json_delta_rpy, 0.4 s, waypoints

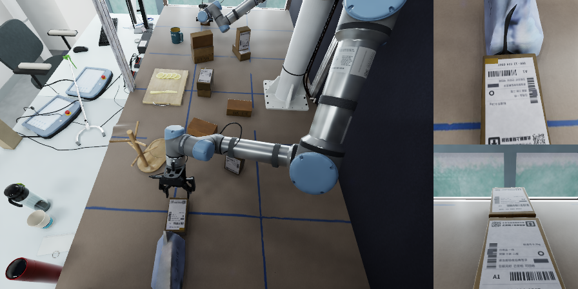R 563 -869 34, 0 -86 -51, -100 1 -1, 84. L 576 757 79, 0 48 -88, 100 -1 0, 87. Camera 408 1111 1003, 1 -57 -82, -100 -3 1

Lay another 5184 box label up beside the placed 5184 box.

{"right": {"position": {"x": 0.3, "y": 3.3, "z": -0.2}, "rotation": {"roll": 0.2, "pitch": 0.1, "yaw": -0.1}, "grip": 1.00}, "left": {"position": {"x": -0.4, "y": -0.2, "z": 0.6}, "rotation": {"roll": 0.0, "pitch": -0.2, "yaw": 0.0}, "grip": 1.00}}
